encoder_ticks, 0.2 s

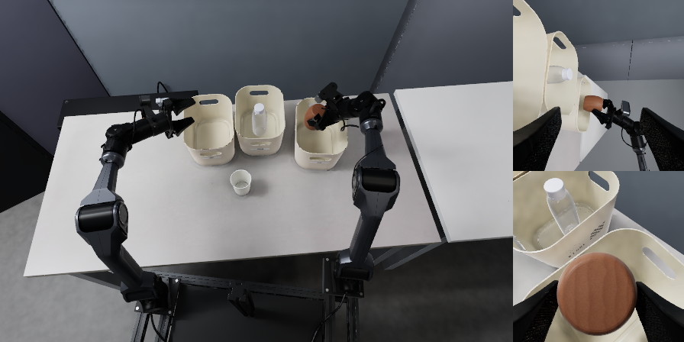R joints -6 116 -99 41 60 -68, 499 -281 202, 47 46 -75, 66 -75 -5, 75. L joints -6 109 -87 -85 59 17, 478 139 303, 51 -84 -20, 1 -23 97, 82. Camera -144 -29 1062, 46 -2 -89, -9 -100 -2
1985,3365,923,2520,2728,1270,75,1982,3286,1060,1081,2721,2247,82

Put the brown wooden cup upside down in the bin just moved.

2006,3460,907,2446,2712,1175,60,1985,3276,1066,1082,2715,2264,81
